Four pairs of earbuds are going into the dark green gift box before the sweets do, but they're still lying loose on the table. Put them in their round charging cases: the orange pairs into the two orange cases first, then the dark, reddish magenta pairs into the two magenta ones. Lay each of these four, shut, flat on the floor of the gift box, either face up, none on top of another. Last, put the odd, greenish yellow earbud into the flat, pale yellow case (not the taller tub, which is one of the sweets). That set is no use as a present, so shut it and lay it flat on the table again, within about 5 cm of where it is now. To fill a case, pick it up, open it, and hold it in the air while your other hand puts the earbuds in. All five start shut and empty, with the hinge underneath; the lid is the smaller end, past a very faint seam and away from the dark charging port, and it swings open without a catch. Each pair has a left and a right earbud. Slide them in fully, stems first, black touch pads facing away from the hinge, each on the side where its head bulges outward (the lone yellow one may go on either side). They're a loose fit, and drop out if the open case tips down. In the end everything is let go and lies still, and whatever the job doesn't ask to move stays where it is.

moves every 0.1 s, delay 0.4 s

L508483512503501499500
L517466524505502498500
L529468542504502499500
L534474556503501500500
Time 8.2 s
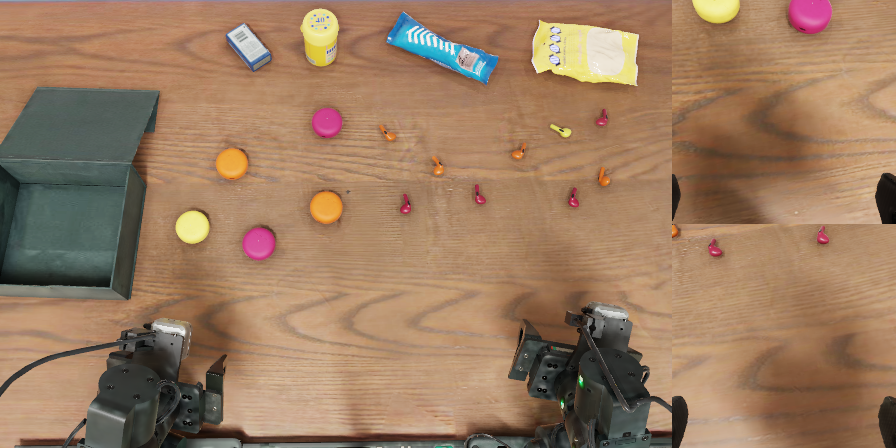C571 R571700288509566575598505483091 L453702279518570569598493481091

L537489560500502503478
L539495561499503504478
L542496561501505503489
L543496563503506503500
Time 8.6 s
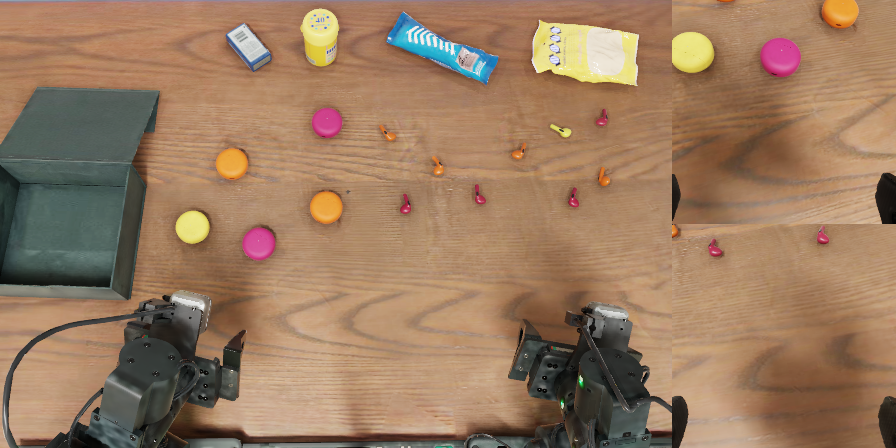C571 R571700288509566575598505483091 L460696287524567571596492474091

L544498563503508503500
L546500563503509503500
L546506562503509503500
L545514561503509502500
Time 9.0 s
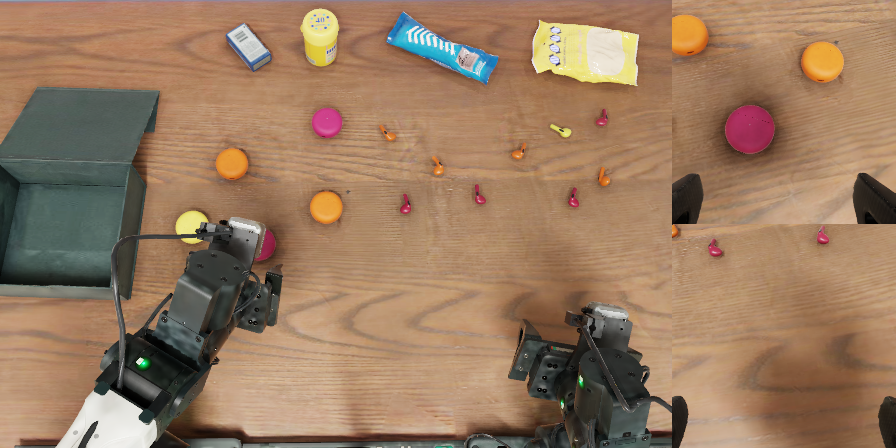C571 R571700288509566575598505483091 L473697308524569568596494472070

L533520542503507501500
L521521524502506501500
L508518505499504502500
L501518495497503502500
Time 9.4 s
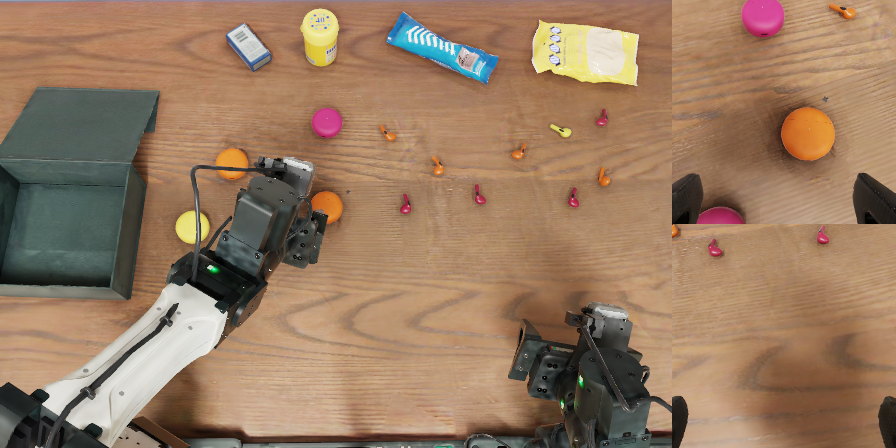C571 R571700288509566575598505483091 L487702331525570567594499466070

L501511495498502501500
L501509495498502501500
L502505498
L503505499
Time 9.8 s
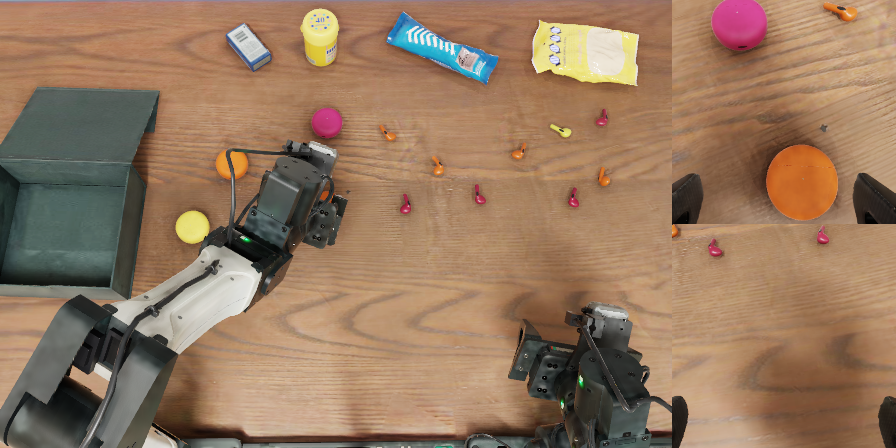C571 R571700288509566575598505483091 L492710338526571566593500463070

L502505499
L502505499
L502505499
L502505499
L502504499
L502504499
L502502499
L502502500
L501501500
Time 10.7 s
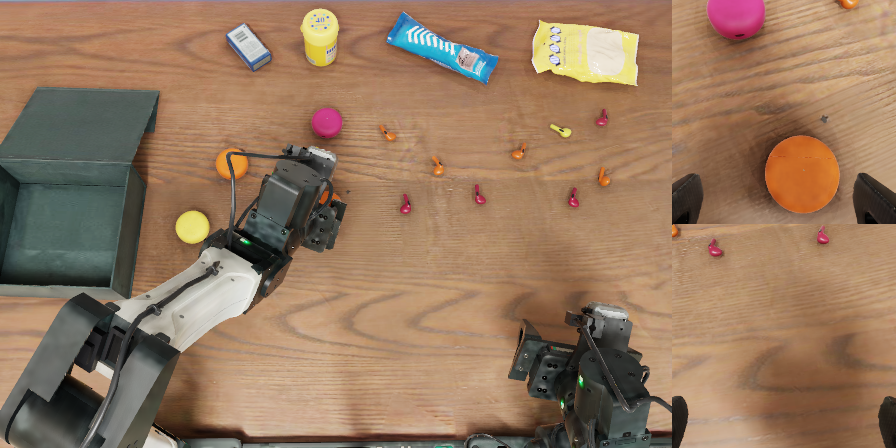C571 R571700288509566575598505483091 L492712337526572564593500462070

L502501500
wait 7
L508510498501502500500
L514521496501503500500
L510532497499503501500
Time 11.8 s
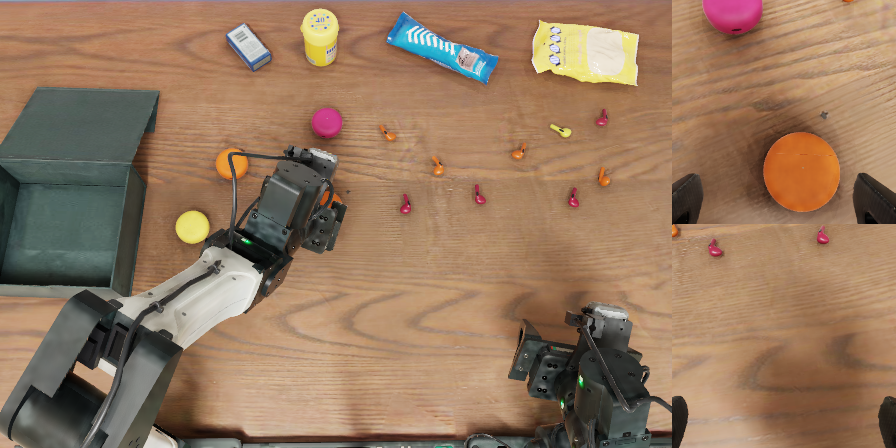C571 R571700288509566575598505483091 L492713336526573563592500461070

L503536500497501502500
L499527504
L499519504
L499509504
L498502504
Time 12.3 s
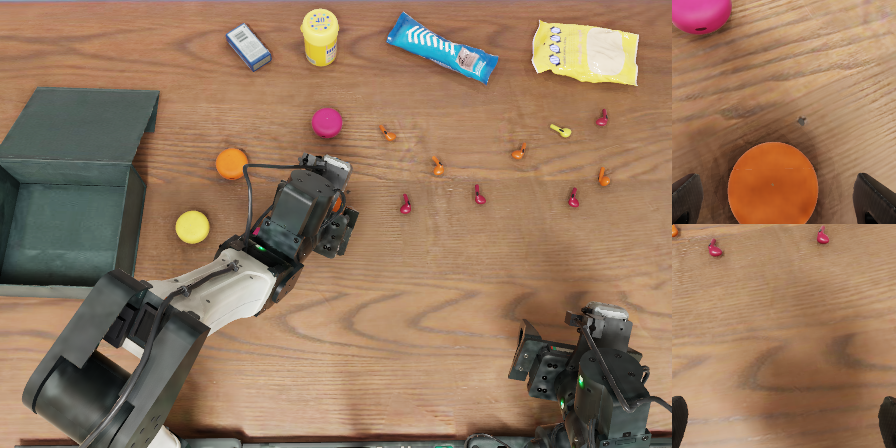C571 R571700288509566575598505483091 L497719337530571564591500458070

L498499503
L498499503
L498499503
L498499503
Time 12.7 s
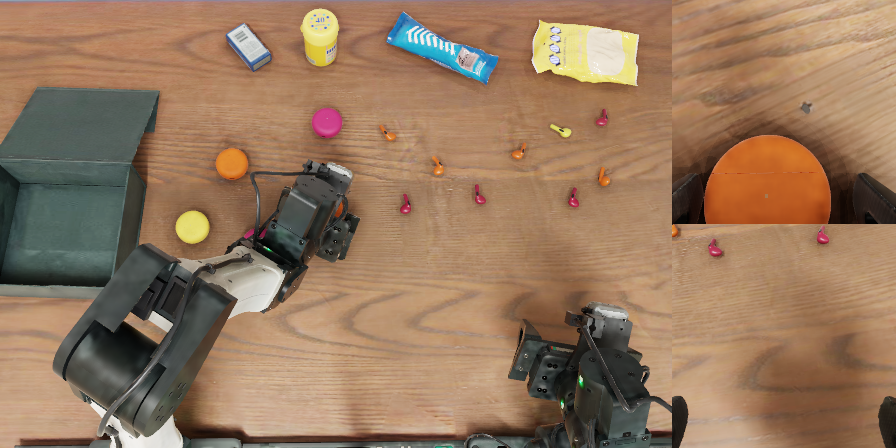C571 R571700288509566575598505483091 L497725337529573562591500458070

L498499503
L499499503
L500499502
L500499502
L500499502
L500499502
L500499502
L500499502
L500499502
L500499502
L500499502
L500499502
L500499502
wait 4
L500499500500499500492
L500499500500499500492
L500499500500499500484
L500499500500500500484
L500499500501500500484
L500499500500500500484
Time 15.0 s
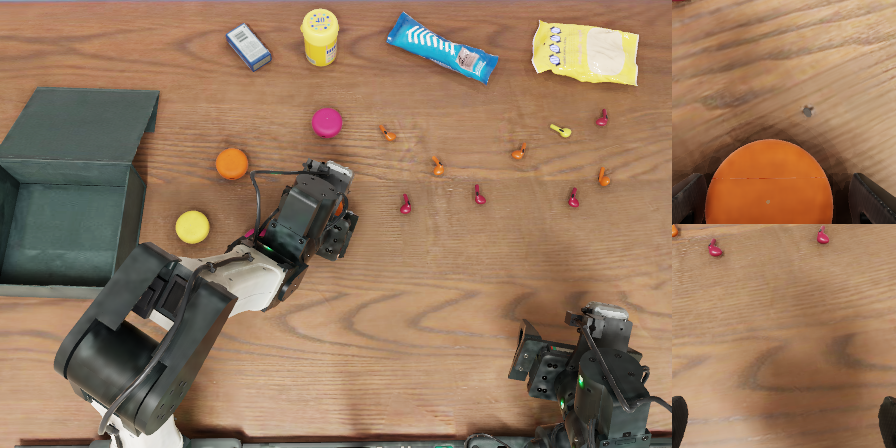C571 R571700288509566575598505483091 L497725338529572563591500458064

L500499500500500500492
L500499500500499500492
R493482504502493499492 L501481500504502499492
R487464508504486498492 L502463500507504498490
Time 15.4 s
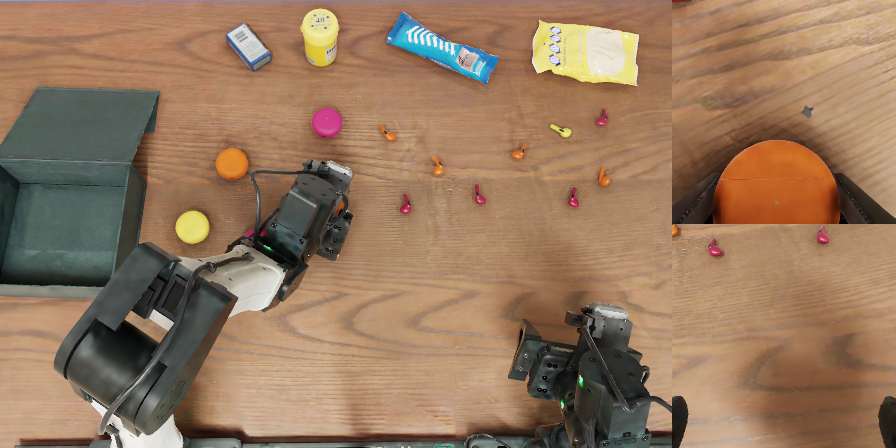C571 R571700288509566575598505483091 L497725338529572563591500458049

R474455514503475496484 L503454497515513496490
R462453520502467495484 L505450494521522495490
R453463521500462493484 L502463484522528496490
R450468521499460493484 L503474475520532498490
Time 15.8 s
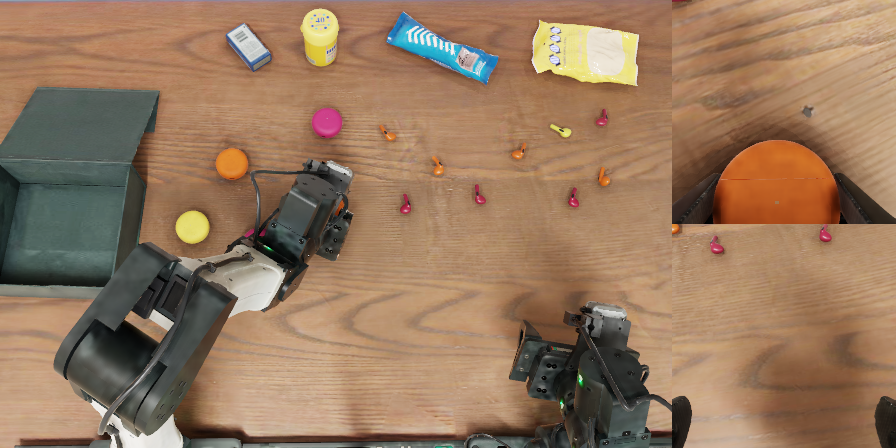C571 R570700288508566574599504486086 L497725338529572563590501457049

R450468520501460492484 L507475471520534496490
R450468521502460492484 L510472469521535494490
R449468521504460492484 L512477466519536492490
R449469521505460493484 L513483463517537491490
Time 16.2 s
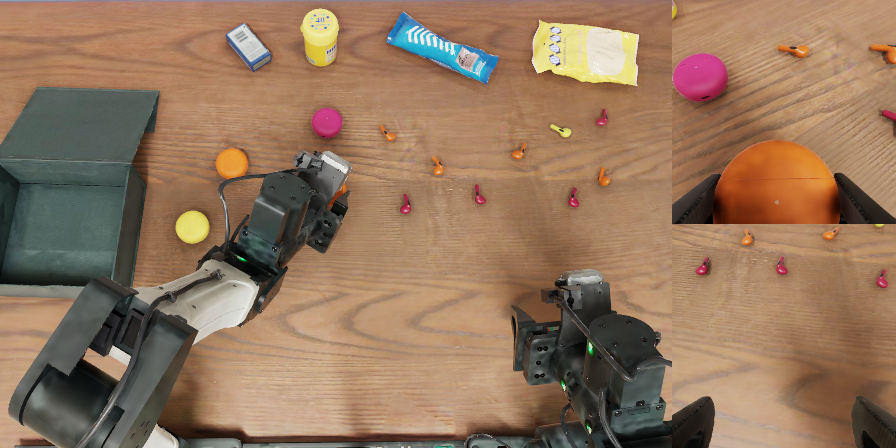C571 R559689294489568572599500516062 L498709339546553571582505443049

R448469521506459493484 L514484460516537489490
R447469521507459493484 L514488457513538488490
R447470521508459494484 L514481460514538486490
R447471521509459494486 L515473464516538484490
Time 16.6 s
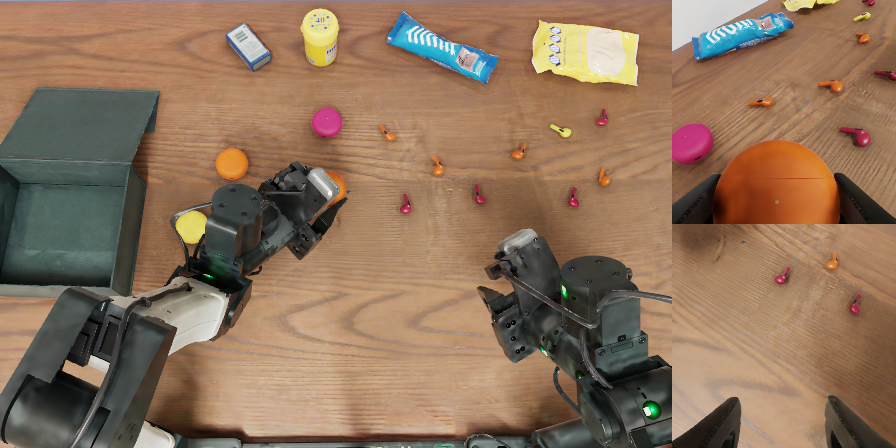C571 R546684299470573561587495549040 L498701336566535566566514426049

R447471520510459495489 L511490465505529490490
R447473519510458495493 L505509467493519496490
R447478517510458496500 L501511475491510499490
R447480517511458497500 L500509482493505500490
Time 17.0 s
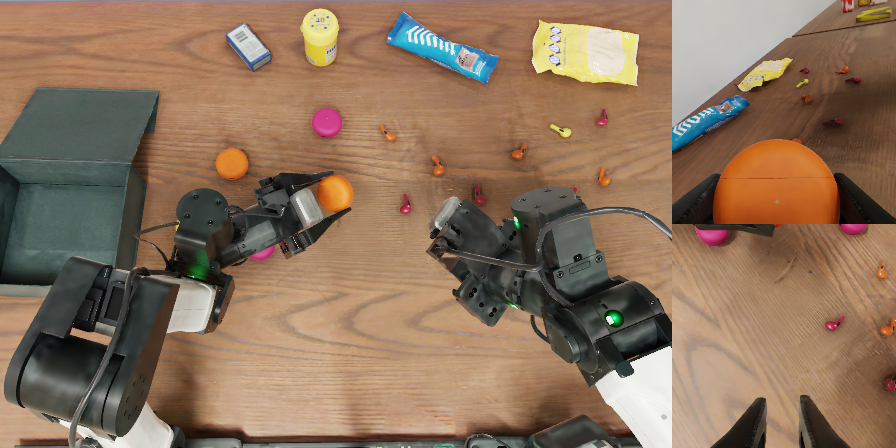C571 R531680306455578544560490579016 L501691330588509546543527414049

R447487515511458497500 L499507488494503500490
R447492515512458498500 L499506490495502500490
R465503505507469499500 L499506491495502500490
R484510495502481499500 L499506491496501501490
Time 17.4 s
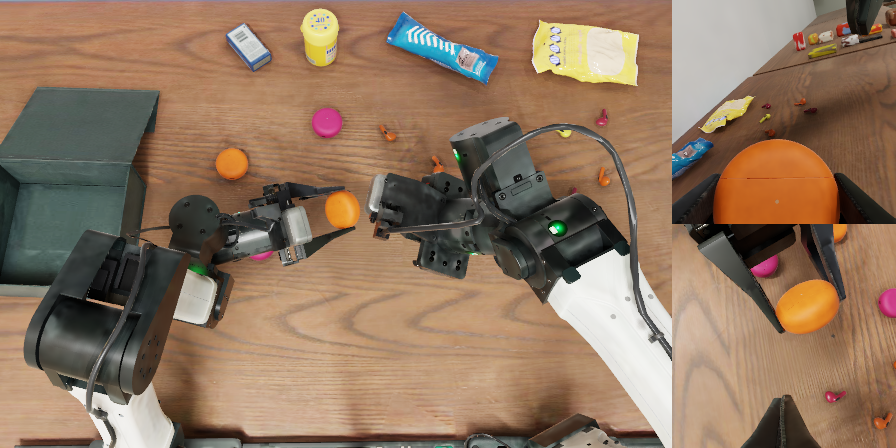C571 R513676313446580525518483597000 L504688323597498525525530408049

R495504493501490500500 L499505492496501501490
R495499495501494502500 L499505492496501500490
R496499495500496502500 L499503492
R496499495499497502500 L499504492
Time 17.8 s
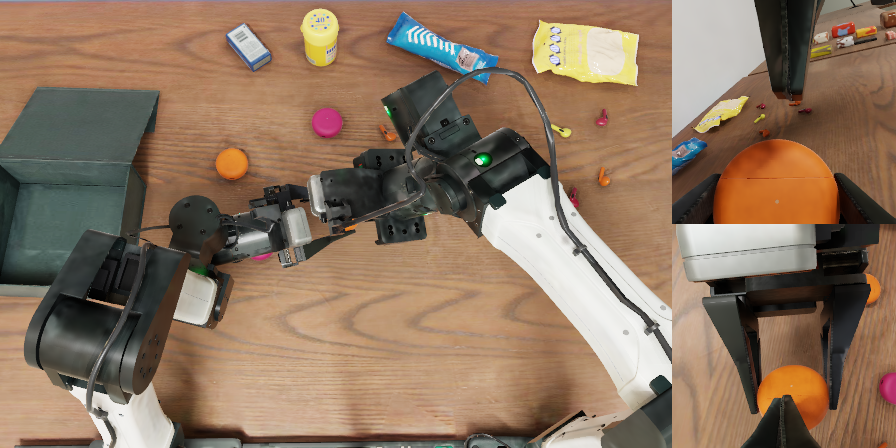C571 R501677317443582510484478596000 L504689322597498524524529407049

R496500496 L499505492497501501490
R496499496 L499505492497501501490
R496499496 L499504492497501501490
R496500496 L499504492
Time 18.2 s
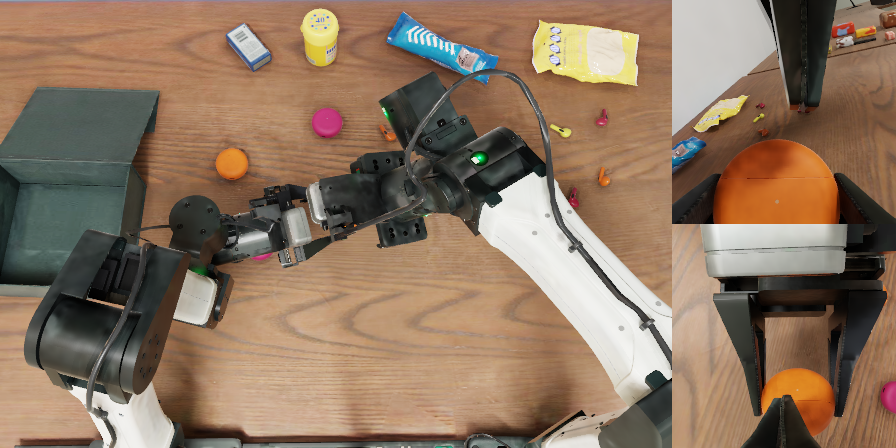C571 R501678316443582507478477595000 L504689322597498524524528407049

R497499496 L499503492
R497500496 L499503492
R496499496 L499503492
R496499496 L499503492
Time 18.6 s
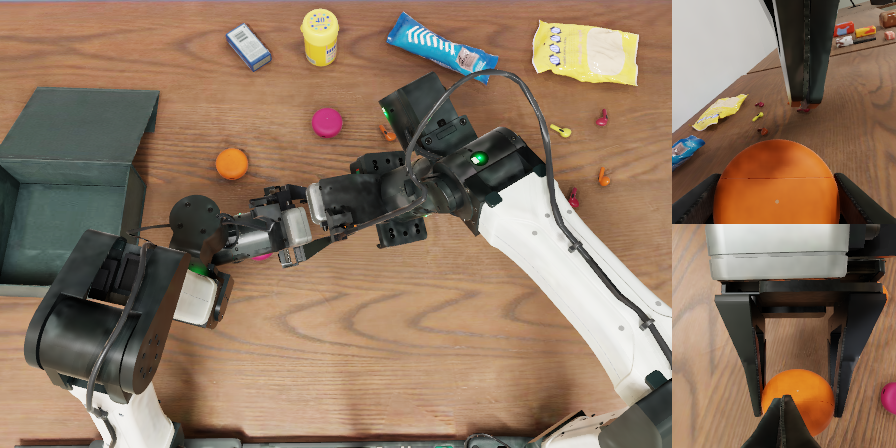C571 R501678316443582507478477595000 L504689322597499524523527407049

R496499496 L499503492
R497499496 L499503492
R496499496 L499501493
R497500497 L499499495
R497500497 L500497497
R498500497 L500496498
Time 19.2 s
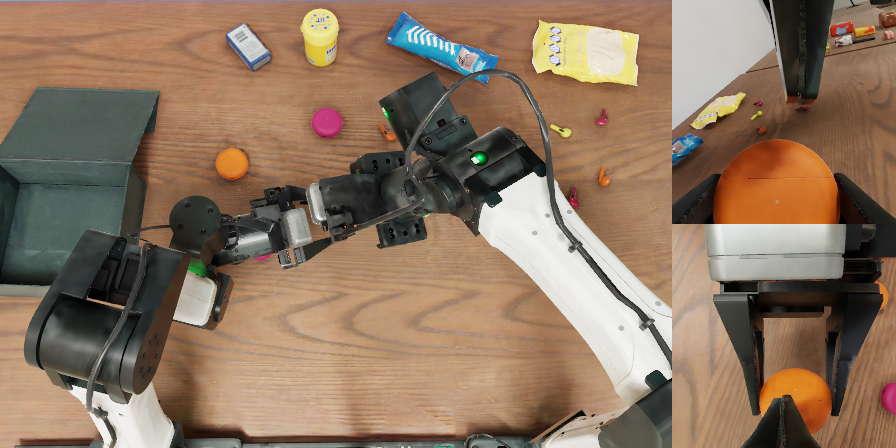C571 R500678316443582507478477595000 L504690321597499524523526406049

R498500497 L500496499
R498500497 L500496498
R498500497 L500496499
R498500497 L500496499
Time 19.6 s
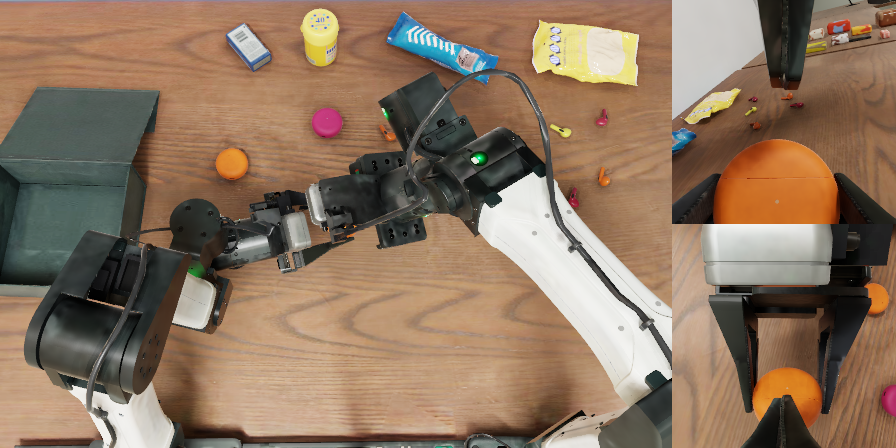C571 R500678316443582506477477595000 L503691320597500523523524406049

R498500498 L500496499
R499500498 L500496499
L500496499
L500496499
L500498499
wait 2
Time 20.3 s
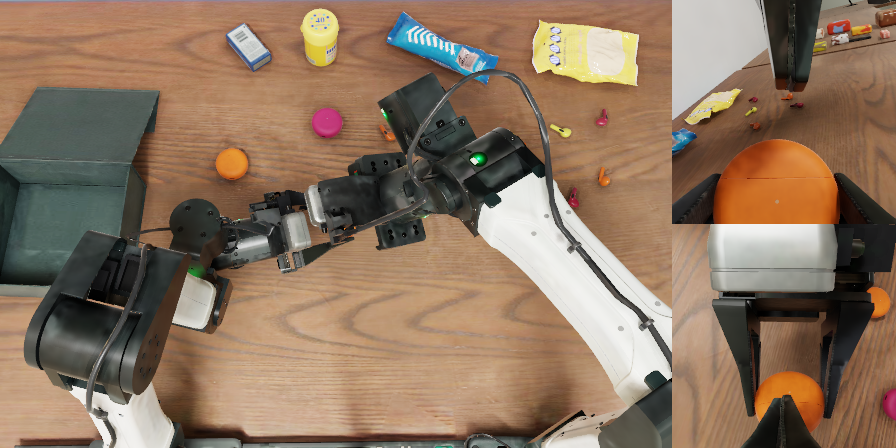C571 R500678315442581505477477595000 L503691320597500523523525406049

hold
R498506502499499502500
R496513504498499505500
R495518507498498507500
R495521507496498507500
R496522509496499508500
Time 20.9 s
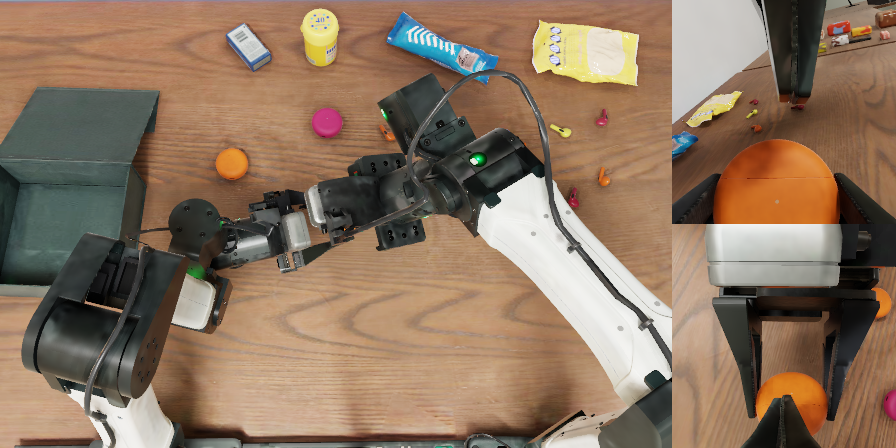C571 R500678315442581505477477595000 L503690320597500523523525406049

R496521509496499508500
R502515507497499506500
R508509506497499503500
R514508508498500502500
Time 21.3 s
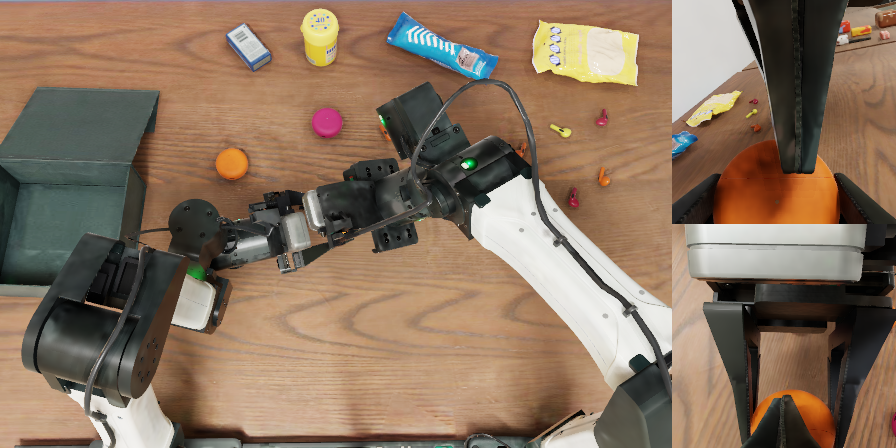C571 R498683316437578502475477594000 L503690320597500523523525406049

R517508509
R520509509498501500500
R522510509499502500500
R522513511500503497500
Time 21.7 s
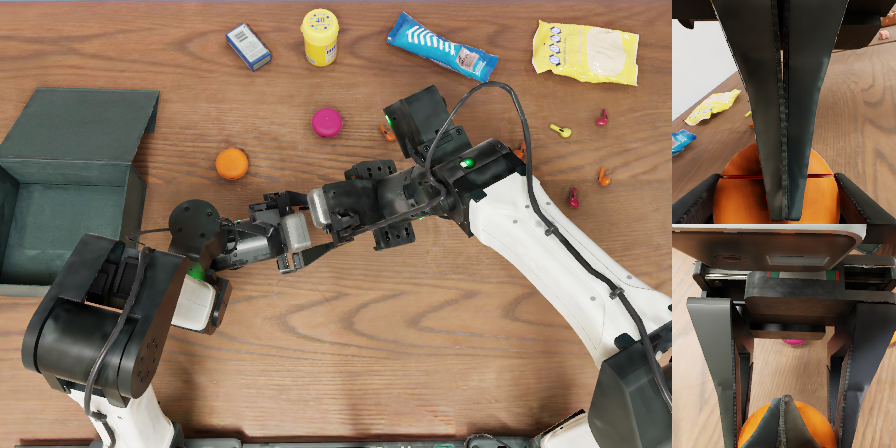C571 R496686317431572499475477594000 L503690320597500523523525406049

R521517510500503494500
R519519509501504490500
R516518509502504488500
R513515508502504490500
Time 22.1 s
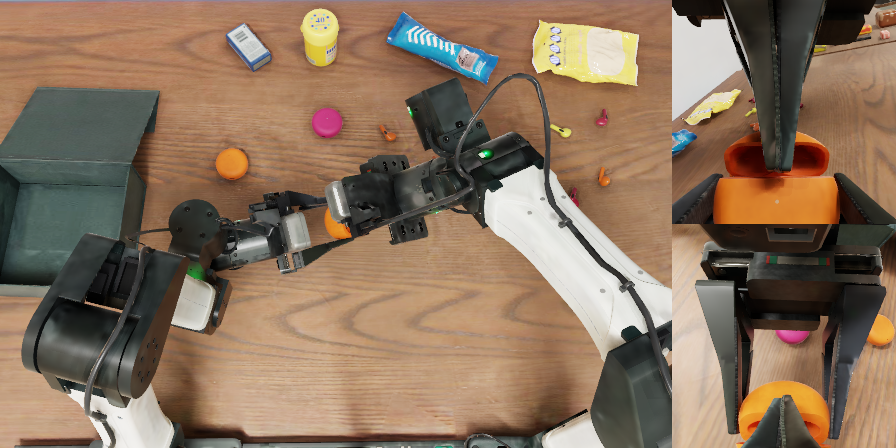C571 R500685318427568497475477594000 L503691320597500524523525406049

R510512508501503493500
R509492511504503495500
R508472514508503497500
R511464514509503498500
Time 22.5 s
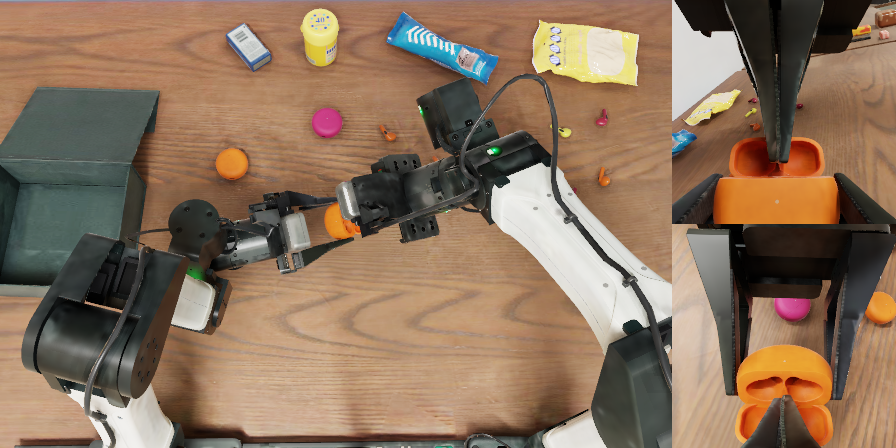C571 R504688320430572499475477594000 L503690320597500523523525406049

R513459512510503499500
R512479506505502498500
R510501502500502497500
R508507503499502497500
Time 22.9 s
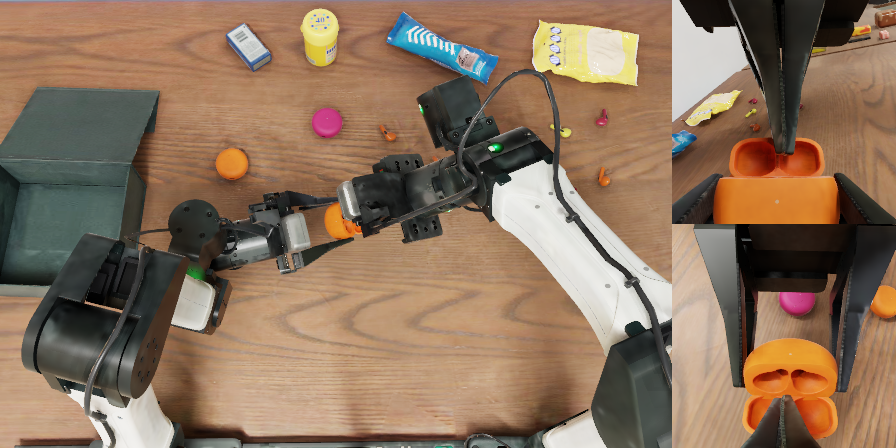C571 R505687319432574498475479594000 L503690320597500523522525406049

R507506503499502498500
R507505504499502498500
R506505504499502498500
R506504504499502498500
